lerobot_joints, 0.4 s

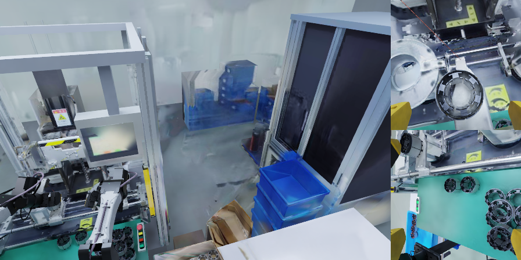R joints -12 80 89 -77 -39 2, 300 -187 296, 42 56 -72, 3 -80 -60, 94. L joints -22 100 96 -42 -8 -8, 456 75 257, 69 -12 -72, -17 -99 0, 84. Camera -448 -399 1104, 81 -24 -53, -29 -96 0
{"right_j1.pos": -12.3, "right_j2.pos": 80.1, "right_j3.pos": 88.8, "right_j4.pos": -76.7, "right_j5.pos": -39.1, "right_j6.pos": 2.3, "right_grip.pos": 100, "left_j1.pos": -21.8, "left_j2.pos": 100.2, "left_j3.pos": 96.2, "left_j4.pos": -42.4, "left_j5.pos": -7.9, "left_j6.pos": -8.5, "left_grip.pos": 90}

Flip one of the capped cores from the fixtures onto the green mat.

{"right_j1.pos": -12.3, "right_j2.pos": 80.1, "right_j3.pos": 88.8, "right_j4.pos": -76.7, "right_j5.pos": -39.1, "right_j6.pos": 2.3, "right_grip.pos": 100, "left_j1.pos": -21.8, "left_j2.pos": 100.4, "left_j3.pos": 95.6, "left_j4.pos": -42.3, "left_j5.pos": -7.9, "left_j6.pos": -8.7, "left_grip.pos": 89}
